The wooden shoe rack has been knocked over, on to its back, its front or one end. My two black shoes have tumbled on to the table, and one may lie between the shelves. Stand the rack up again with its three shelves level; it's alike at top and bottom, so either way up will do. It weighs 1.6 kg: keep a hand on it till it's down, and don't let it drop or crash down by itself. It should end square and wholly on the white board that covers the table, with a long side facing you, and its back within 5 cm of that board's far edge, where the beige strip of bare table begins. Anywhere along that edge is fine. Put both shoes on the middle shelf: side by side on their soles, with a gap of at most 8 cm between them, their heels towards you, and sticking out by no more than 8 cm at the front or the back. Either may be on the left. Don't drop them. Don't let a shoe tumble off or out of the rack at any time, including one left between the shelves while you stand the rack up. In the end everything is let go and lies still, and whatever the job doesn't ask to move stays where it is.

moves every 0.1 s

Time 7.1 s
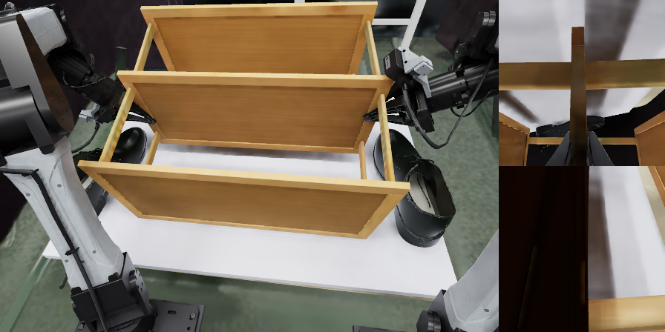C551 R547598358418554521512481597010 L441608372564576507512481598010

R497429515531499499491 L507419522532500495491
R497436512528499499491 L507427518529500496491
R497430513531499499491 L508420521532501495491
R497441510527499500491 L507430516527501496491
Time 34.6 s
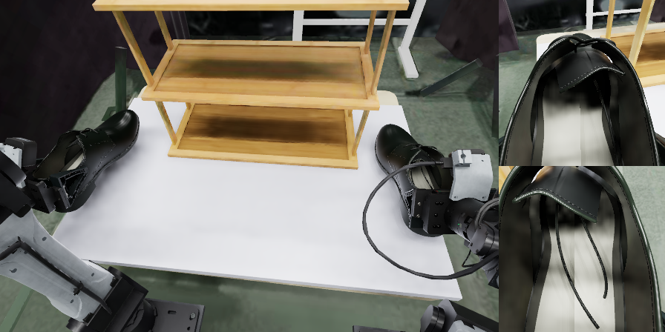C551 R576625329501564577600500498081 L400613346531531590595499468085

hold
hold
hold
hold
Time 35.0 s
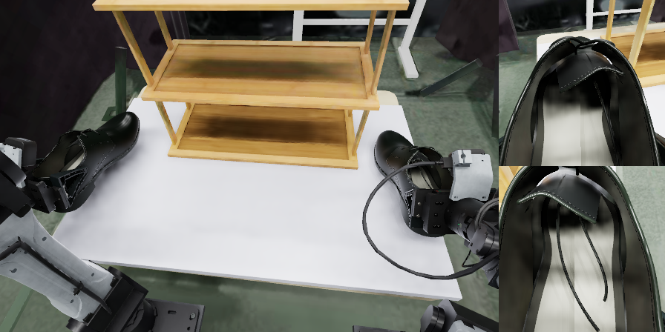C551 R576625329501564577600500498081 L400613346531531590595499468085

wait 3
R500502499
R500502499
R500502499
R500502499
hold
hold
R500502499
R500502499
hold
R500502499
hold
R500502499
hold
R500499504501501501490 L503494496497500501490
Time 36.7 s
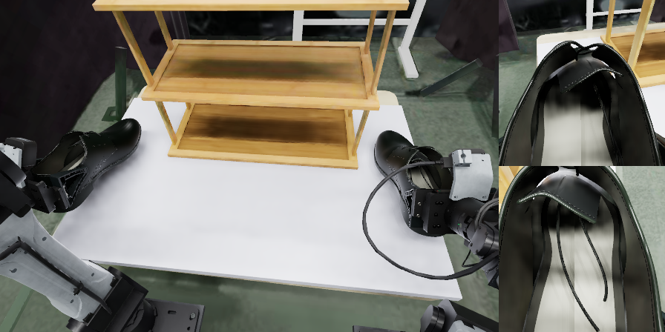C551 R576624329501563577600500498081 L400613346531532590595499468085

R500496510503502500490 L506488493495500502490
R501493520506502500490 L512476487492501504490
R502490528508503499490 L516467483489501506490
R505489535510504498490 L521463481487503507490
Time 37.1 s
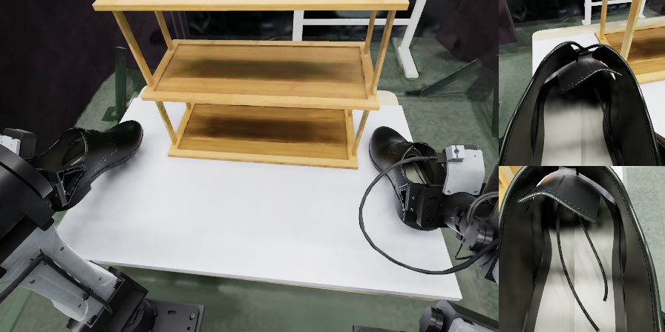C551 R574626333499562578600502499081 L404606343530539587595501467085

R508487539511506497490 L526466479484503505490
R510485535511506497490 L525477480485503502490
R512484533511507496490 L530483481484505501490
R513484533511507496490 L536484482484507501490
